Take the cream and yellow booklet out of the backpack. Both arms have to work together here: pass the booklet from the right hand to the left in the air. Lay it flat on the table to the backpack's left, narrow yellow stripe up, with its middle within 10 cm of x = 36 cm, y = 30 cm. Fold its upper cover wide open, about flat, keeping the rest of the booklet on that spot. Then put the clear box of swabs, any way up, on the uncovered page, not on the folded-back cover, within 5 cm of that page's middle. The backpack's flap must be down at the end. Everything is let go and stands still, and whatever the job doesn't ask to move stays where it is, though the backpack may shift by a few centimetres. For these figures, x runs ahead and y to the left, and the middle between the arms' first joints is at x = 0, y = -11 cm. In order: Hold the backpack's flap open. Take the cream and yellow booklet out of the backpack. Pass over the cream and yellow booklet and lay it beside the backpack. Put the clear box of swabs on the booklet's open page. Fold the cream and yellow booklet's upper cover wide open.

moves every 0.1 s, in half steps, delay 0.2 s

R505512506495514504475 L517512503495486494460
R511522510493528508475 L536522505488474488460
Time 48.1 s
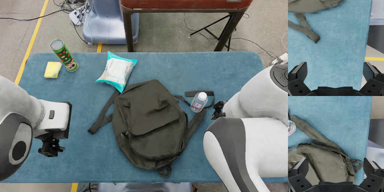C566 R556647278501600495502495400085e557560163 L429648277502600497506496400085e433559162

R517534517488540512477 L552534507483462483460
R522544523485548516493 L562542511477458480473
R522548527483550517500 L568548512475456479488
R522548532482552517500 L569546516475456479500
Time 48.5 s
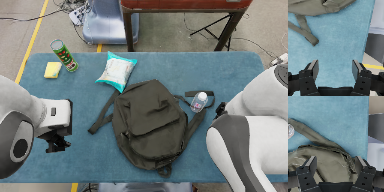C566 R557649278497600494490493401060e557559165 L433649277508600495518493402047e433558164

R520548533482552517500 L568546519475454479500
R520546533483550517500 L567544521475454479500
R517546532483550517500 L568544523476454478500
R516546530483550517500 L568544523477454480500
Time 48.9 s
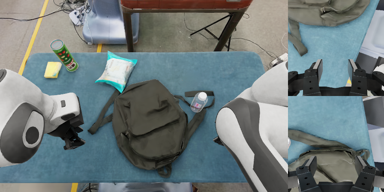C566 R560655281487599489468485407060e556555174 L442655277520597487538480410040e433555172

R514546529483552517500 L567544521477454480500
R514548529483552515500 L569544521477454480500
R511550528483552515500 L569546521477454480500
R509552529483550515500 L567546520477454480500
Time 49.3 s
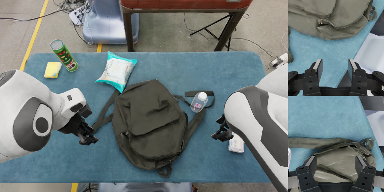C566 R562661284476596486448476418060e557553183 L451660279534593484555467423040e433553180

R506552528483550517500 L566548518477454480500
R506554526483550517500 L567550515477454480500
R503554525483552517500 L565552512477454480500
R503556525483552515500 L564554510477454480500
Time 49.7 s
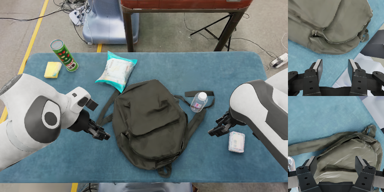C566 R562667286466593487432466435060e559552192 L460665282547587484566453442040e433552187

R500556524483550515500 L562554506478454482500
R498558523483550515500 L562552504476454482500
R497558521483550515500 L560552501476454482500
R496560520483550515500 L556550498476454482500
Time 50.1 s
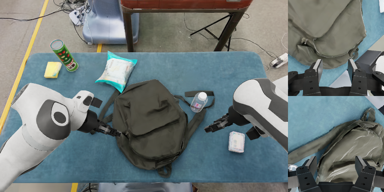C566 R562674289456589490422456456060e560552199 L469670284560579488571441463040e433552193

R497562517483550515500 L554552492476454482500
R496562515483550515500 L550552490476454482500
R497564512483552515500 L548552484476454482500
R496564511483552515500 L546552481477456484500
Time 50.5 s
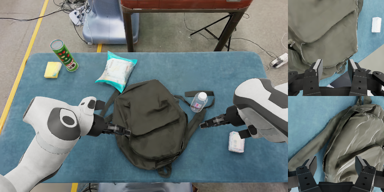C566 R560681292447585496418448479060e562552207 L477675284570571495570430486040e433552198

R500550504486536509500 L544550475477456484500
R502534499489522505500 L540550472477456484500
R503520496492512502500 L537550465477456484500
R504510498496510502500 L533550462477456484500
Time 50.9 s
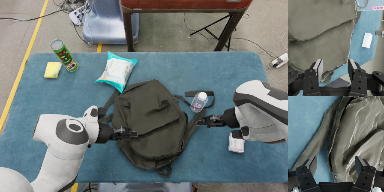C566 R559688294442581502419442499060e563553214 L484681282577564505563423510040e434552202

R504508500498508501500 L530550455479456483500
R504508498498506501500 L528550452480456485500
R503508496 L526550446480458485500
R500508496 L523550445480458485500
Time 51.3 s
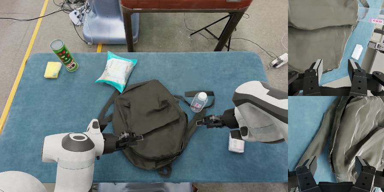C566 R559689295441581503419441502060e563553215 L490685277581556518549419532040e435552203

R500508496 L523548445480458485500
R499506498 L525548444481458483500
L526548446482462484500
L523548450484468485500
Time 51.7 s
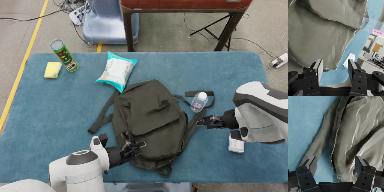C566 R560689294441581503419441504060e563554216 L493690271580552531532420551040e437552204

L516542459489476490500
L510542469492484493500
L504540476496490497500
L500538482499492498500
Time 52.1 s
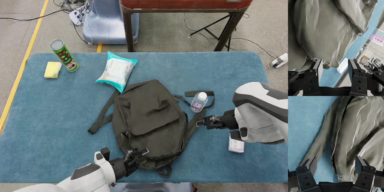C566 R560690294441581503419441505060e563554216 L497695264578549540517423561040e440553208

L497538484500494500500
L498536486
L498534486
L499534487500494500500
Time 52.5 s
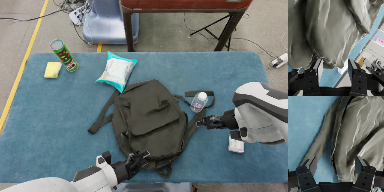C566 R560690294441581503419441505060e563554216 L498698262578548541515424563040e442554213

L498530490
L497524493
L496520495
L496514497
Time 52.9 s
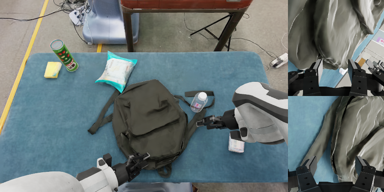C566 R560690294441581503419441505060e563554216 L498701261577548541514424563040e443555217

L497512499
L499512498
L499512498
L498510496
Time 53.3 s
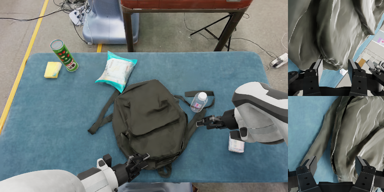C566 R559690294441581503419441504060e563554216 L498702261577548542514424563040e444555218

L499508498
hold
hold
L502496504
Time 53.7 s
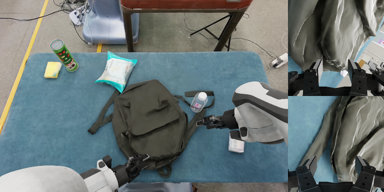C566 R559690294441581503419441504060e563554216 L497703260576548543513424563040e444556221

L502496504
L502496504
hold
hold
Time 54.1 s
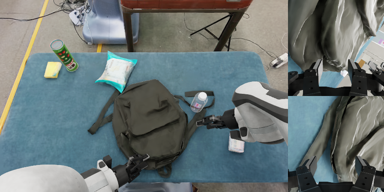C566 R560690294441581503419441504060e563554216 L498703260577548543513424563040e444556221

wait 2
L499504503496498502500
L501510506494498505500
L500516509492496506500
L503520512487496506500
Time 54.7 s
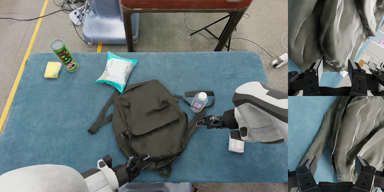C566 R560690294441581503419441504060e563554216 L498704260576549543513424563040e444556221

L505522511486496504500
L507524510485496505500
L507522506486496504500
L506524504486496504500
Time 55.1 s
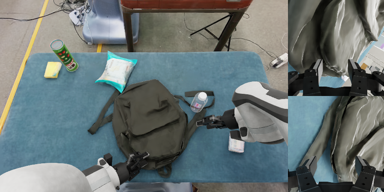C566 R560690294441581503419441504060e563554216 L497705262574552543514426566040e445556222

L508526503486496504500
L508524503488496503500
L507518501490498502500
L506514499492500502500
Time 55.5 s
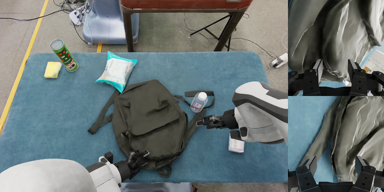C566 R560690294441581503419441504060e563554216 L497707264572555542515429569040e445557223

L505512496493500499500
L505510496493500499500
L505508496493500499500
L505506496
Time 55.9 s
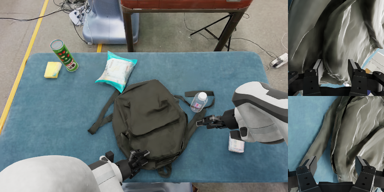C566 R560690294441581503419441504060e563554216 L498708264571557541515430570040e446558225

L505504496
L503504496
L501502497
hold
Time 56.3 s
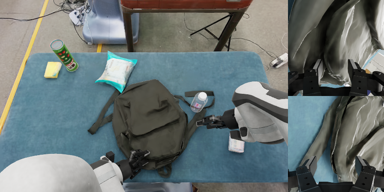C566 R559690294441581503419441504060e563554216 L498709264571557541514432572040e446558225

hold
hold
L499502503
L500502509
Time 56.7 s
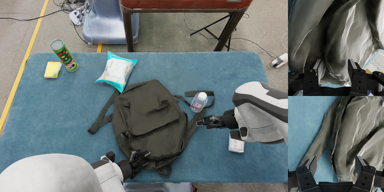C566 R559690294441581503419441504060e563554216 L499709264571557540514432572040e446558225

L501502513502502499500
L501504517
L502504519
L503504521504500498500
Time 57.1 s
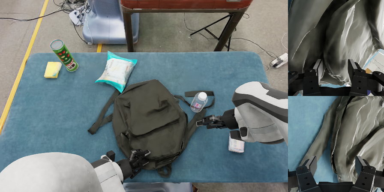C566 R559690294441581503419441504060e563554216 L499709265572557539515432572040e446558226

L501504515
L500502513
L500502513
L500502513
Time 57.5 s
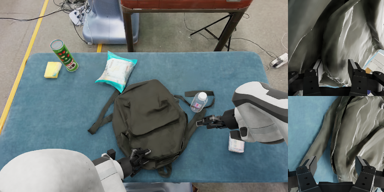C566 R559690294441581503419441504060e563554216 L499709266572557539515432572040e446559227

L500502513
L500502513
L499502512
L498502510
L497502508
L496502506
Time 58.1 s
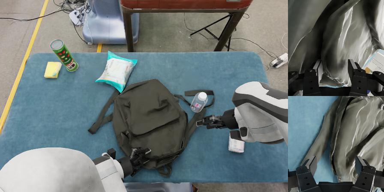C566 R559690294441581503419441504060e563554216 L499709266573556539515432571040e446559228

L495502504
L495502504
L495502504
L495502504
L495502504
L495502504
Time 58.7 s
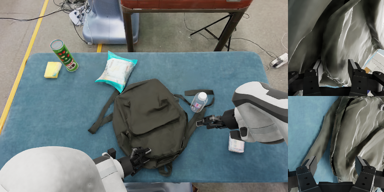C566 R559690294441581503419441504060e563554216 L500710267573556540514431571040e446559229

L495502504
L495502504
L494488501515504495505
L493476499530508488505
L492468497540512481505
L487462491545512479500
L486464493532504483500
L488466497516496488500
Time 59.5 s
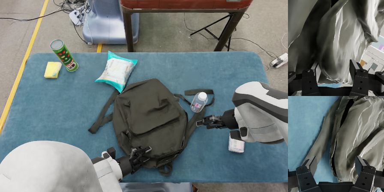C566 R559690294441581503419441504060e563554216 L500707268578546543513421560045e445561232

L493466499494484492500
L496462502480476494500
L495460504469468495500
L496454506465466496500
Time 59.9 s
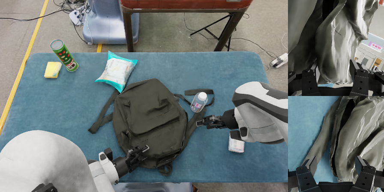C566 R559690294441581503419441504060e563554216 L498706270579539548507417556045e444562236

L496448511465466496500
L497446512465464496500
L499448516465464496500
L501452515464462495500
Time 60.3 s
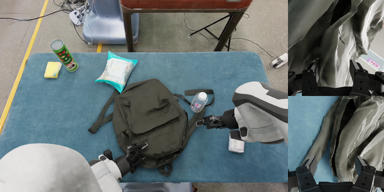C566 R559690294441581503419441504060e563554216 L497706272571548552496429571045e445559229

L499456516463462495500
L498460514463462495500
L499464507474472497500
L498466505479472497500
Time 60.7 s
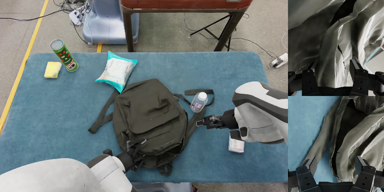C566 R559690294441581503419441504060e563554216 L496704276562558552482445582045e445556220

L497470504476470496500
L497470499479474497500
L498468501477472498500
L499468503474470497500
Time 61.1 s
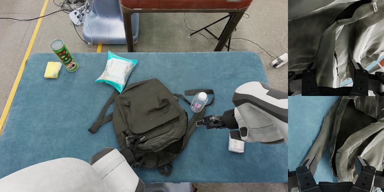C566 R559690294441581503419441504060e563554216 L496703279556565551471457586045e445555218

L500470500477472498500
L505470496486480498500
L507470492494488496500
L507472490498492496500
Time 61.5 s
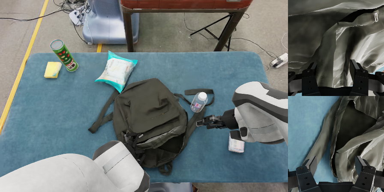C566 R559690294441581503419441504060e563554216 L494703281550572548462469587045e445555218

L506474489498494496500
L505474487499494498500
L506474489
L505474491
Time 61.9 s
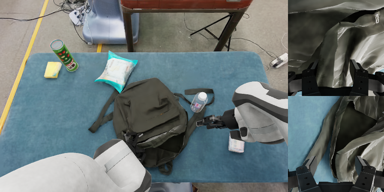C566 R559690294441581503419441504060e563554216 L495703281549573548459471586045e445555217

L500476496
L496484497
L492492497
L493500494
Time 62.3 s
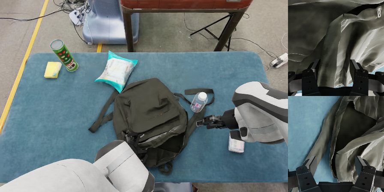C566 R559690294441581503419441504060e563554216 L496700280549573548458471586045e445554214

L496504495
L499506498
L501504502
L504504503
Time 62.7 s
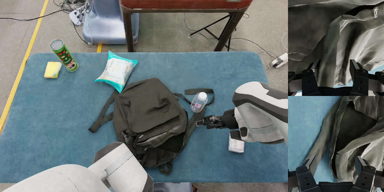C566 R559690294441581503419441504060e563554216 L495699279548573549458471586045e444554212

L504502503
L504502503
L502504504
L502504504
L502504504
L501504502
L498506501
L498506501
